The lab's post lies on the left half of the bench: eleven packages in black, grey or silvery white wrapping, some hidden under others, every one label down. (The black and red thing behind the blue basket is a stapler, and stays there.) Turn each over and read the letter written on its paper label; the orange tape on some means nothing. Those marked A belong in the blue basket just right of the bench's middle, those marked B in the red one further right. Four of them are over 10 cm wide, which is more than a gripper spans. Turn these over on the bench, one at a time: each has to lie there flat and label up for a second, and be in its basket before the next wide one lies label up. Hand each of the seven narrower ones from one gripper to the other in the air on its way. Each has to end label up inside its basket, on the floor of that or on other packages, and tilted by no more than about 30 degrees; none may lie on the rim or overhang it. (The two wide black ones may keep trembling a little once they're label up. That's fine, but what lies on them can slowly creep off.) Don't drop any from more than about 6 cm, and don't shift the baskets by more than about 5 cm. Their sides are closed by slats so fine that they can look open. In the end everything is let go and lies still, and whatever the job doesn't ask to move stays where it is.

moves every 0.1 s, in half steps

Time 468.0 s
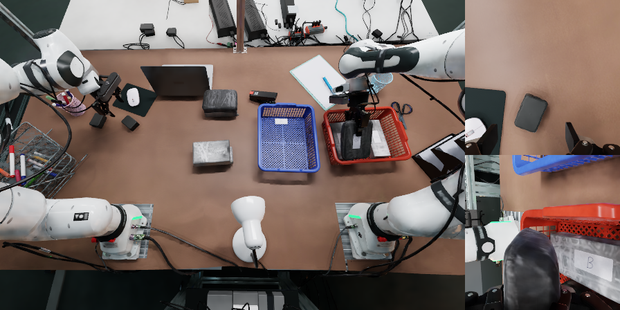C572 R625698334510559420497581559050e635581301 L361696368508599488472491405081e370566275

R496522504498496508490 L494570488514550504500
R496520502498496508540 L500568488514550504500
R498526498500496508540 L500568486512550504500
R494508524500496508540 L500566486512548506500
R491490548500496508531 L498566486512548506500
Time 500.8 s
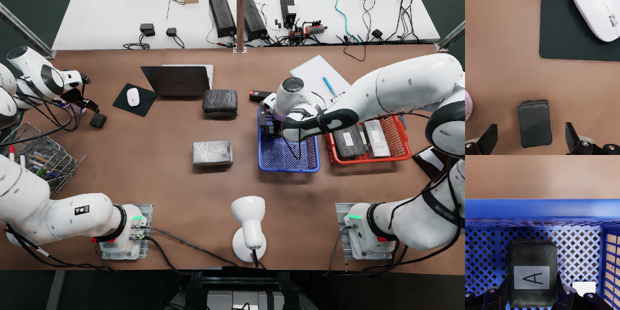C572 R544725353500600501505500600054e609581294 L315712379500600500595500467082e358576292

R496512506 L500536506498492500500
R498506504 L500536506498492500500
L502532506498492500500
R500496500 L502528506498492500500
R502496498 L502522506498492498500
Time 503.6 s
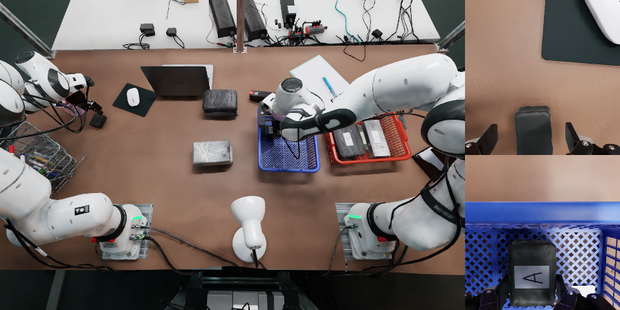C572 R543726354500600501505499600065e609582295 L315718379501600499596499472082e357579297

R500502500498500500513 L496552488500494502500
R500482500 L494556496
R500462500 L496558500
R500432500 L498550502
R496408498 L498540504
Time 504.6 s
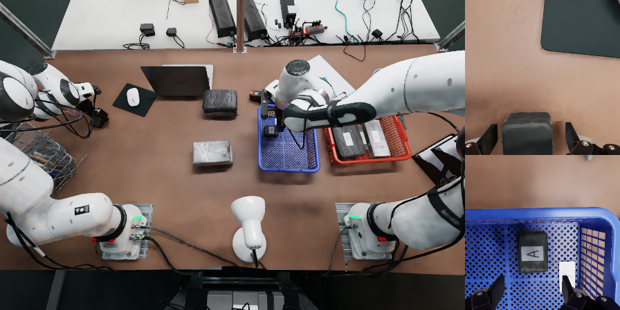C572 R544707355501600502506498600072e614574285 L315730377500600498596499473082e355584302

R494430490496496504511 L496500508
R490442492492498514510 L496500508502498500460
R488450492488502522500 L496502506502498500460
R490452494486504530500 L498502506502498500460
R496452494485506532500 L498502504500500500460
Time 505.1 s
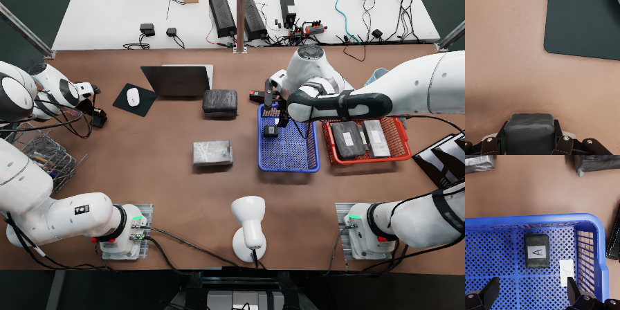C572 R543694354492600498510503600082e618570278 L315730378500600500596500474054e355584302

R496450492485508534500 L500484502500500500460
R494448492487508534500 L500466502500500500460
R494456492492506528500 L500452502500500500460
R494466492494502522500 L500442500
R492476490496500516500 L502440494
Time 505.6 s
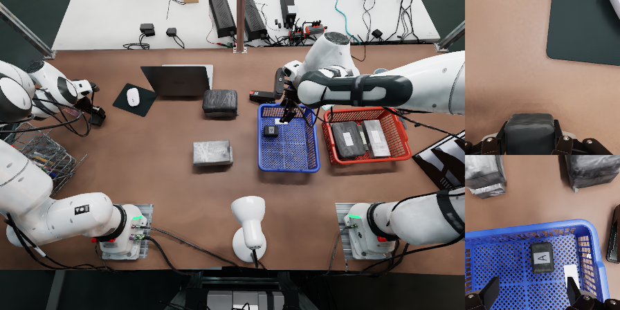C572 R544687354477597493515511598082e621567274 L315727380500600501596500474054e355583301

R490482490496500514500 L502442488
R490484492496500512500 L502450486
R490486494496498512500 L500456484
R492486494496498512500 L500462482
R492484496496498512500 L498464480
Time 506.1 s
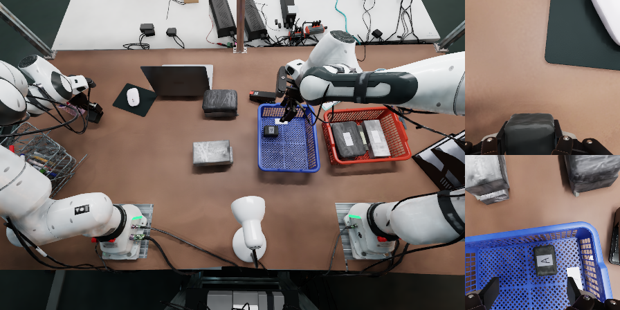C572 R543685354473596492516513598082e622567273 L315721381501600502596500474054e356580298

R492484496498498512500 L498464480494500502490
R492486496498498510500 L498468480494500502490
R492488494498498508500 L498472480494500502490
R492490494498498508500 L498476480494500504490
R492492494498496508500 L496480480494500504490
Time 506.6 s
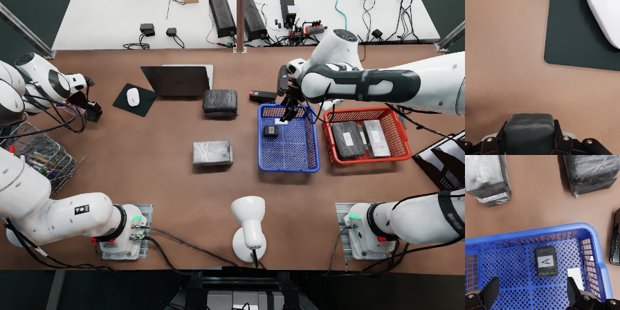C572 R543684354471595491516514598082e622566272 L315719381501600502596499474054e356579297

R492492496500496506500 L496482480494500504490
R494494498 L496482480494500504490
R496494498 L498482482
R498496498 L500486488
L504492492
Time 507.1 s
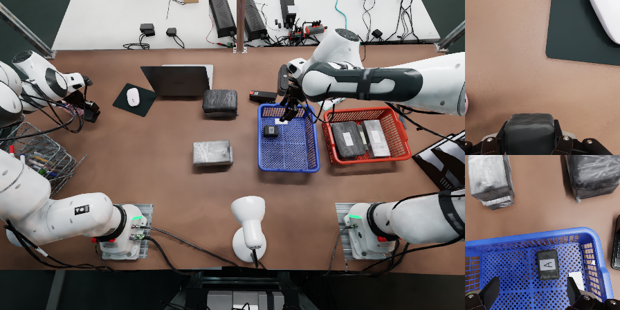C572 R542683353469594491514515598082e622566272 L314716379500600500597500474054e357578295

L506500494
L504504494
L500504496
L498504500
L496500504
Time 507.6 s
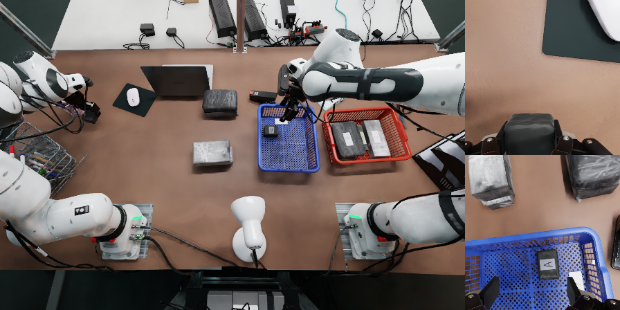C572 R542683353469594491514515598082e623566271 L315717378500600499597500474054e357578295

L498500506
L498500506
L498500506
L498500506
L498500504
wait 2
R498492500498502506500 L518476500502502492490
R496482500494506512500 L536452497504504484490
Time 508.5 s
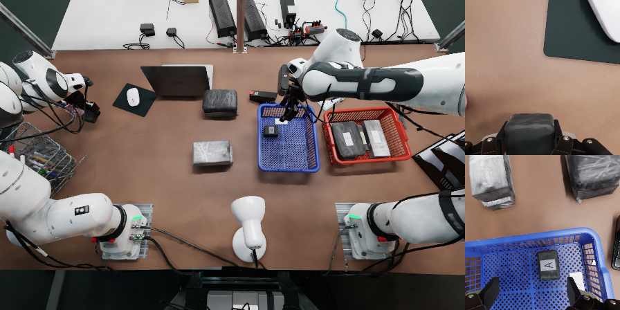C572 R542683353467594490515516598082e623566271 L315716378500600499596500474054e358577294

R496474500494506516500 L554430495506506476490
R500476500496506514500 L552436491506506476490
R498474500496506514500 L556430487506506474490
R496474496494506514500 L562428483506508470490
R494472494494506516500 L570424483509508468490
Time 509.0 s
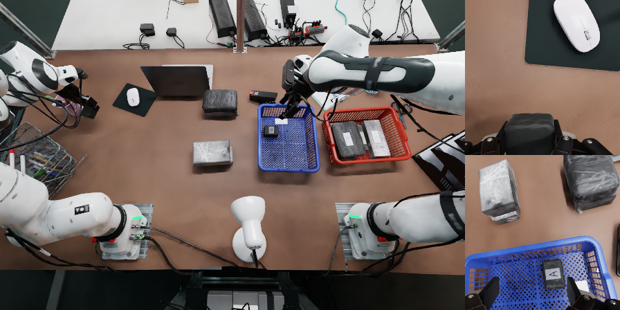C572 R540678353457590488517521596082e624565270 L323704378510599502595491471054e359572287

R498478496496504512500 L558438487508508472490
R498478498496506512500 L562438487508508472490
R496478496494506514500 L568436487508508470490
R494476496494508518500 L578430489509508468490
R498482498496506514500 L564444491508508472490
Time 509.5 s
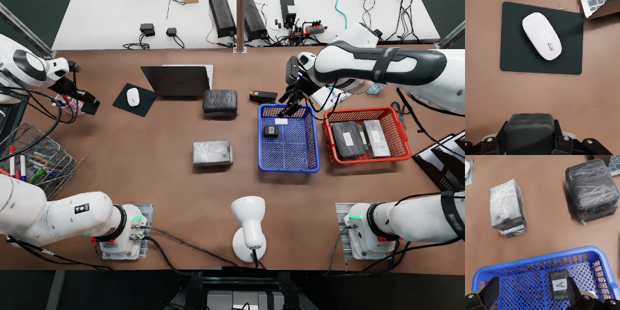C572 R538673352448584486518526595082e624565268 L332692376523597504592479468054e361568279

R498482498496506512500 L570444491510508472490
R494480494494506514500 L580446489510508470490
R488478494494506516500 L590444487511510468490
R494484496496506512500 L576454491510508472490
R494486496496506512500 L580458491510508472490
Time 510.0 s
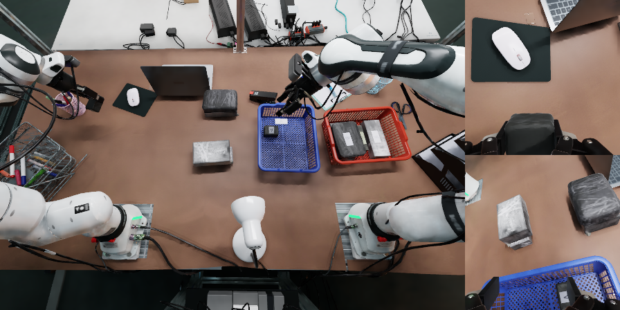C572 R535670351440579486518531593082e625565267 L343684375534594505588470464054e363566274

R490486494494506514500 L588460489510508470490
R486484494492508518500 L600460488513508468490
R492488496494506514500 L582468491510508474490
R492490498494506514500 L586470489512508474490
R488488496494506514500 L594470490512508470490
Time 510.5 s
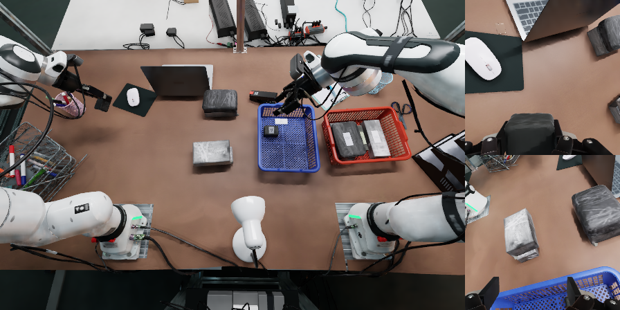C572 R532668350433572485518536591082e625564266 L356680372546589506583460461054e365565269

R484488494494508516500 L606470490513508468490
R490492496496506512500 L588474493512506474490
R488494494494506512500 L590474493512506474490
R484494494494508514500 L596472494512506470490
R478492494492508516500 L608468492515508468490
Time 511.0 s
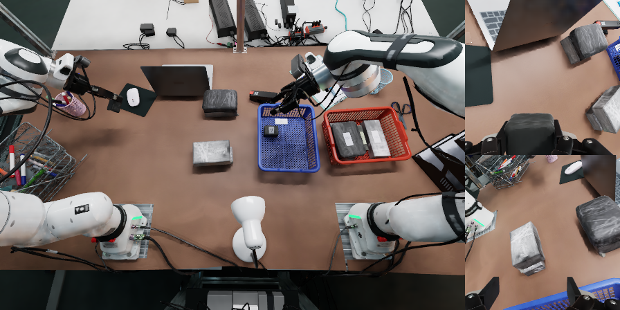C572 R527665349424564486518542589082e625564266 L373677370559581507574449456054e367564266

R484498494494506512500 L588472495512506474490
R482498494494506512500 L590470495512506474490
R478500494494506514500 L594468494514506472490
R472500494494506516500 L604466494515506468490
R476504494494506512500 L584470495514506474490
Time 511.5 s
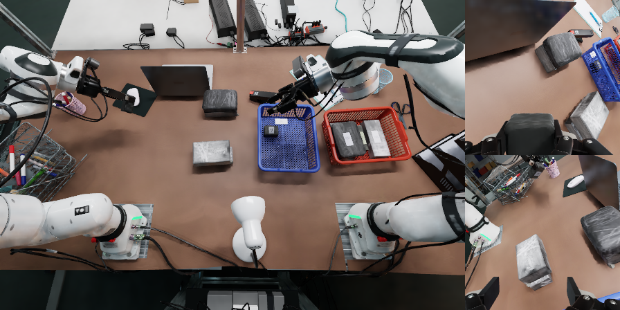C572 R524663348418556487518546587082e625565266 L388675368569572507566442452054e369563265

R474506496494506512500 L586470495512506474490
R470508496492506514500 L592466496514506472490
R466508495492506518500 L604462494515506468490
R472514498492504512500 L586468497514504474490
R470518500492504512500 L586468495514504474490
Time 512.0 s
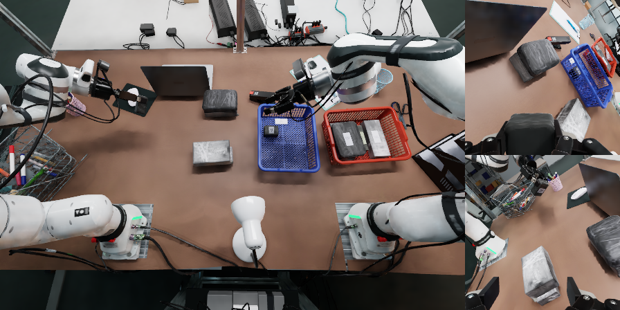C572 R520661347412547489516551585082e625565267 L403673365578563506556436448054e370563264

R466518501490506514500 L590464497514502472490
R460518501490506518500 L600462496515504468490
R466522501492504512500 L582466497512502474490
R466524503492504512500 L582466497514502472490
R464522503490504514500 L588464499514502470490
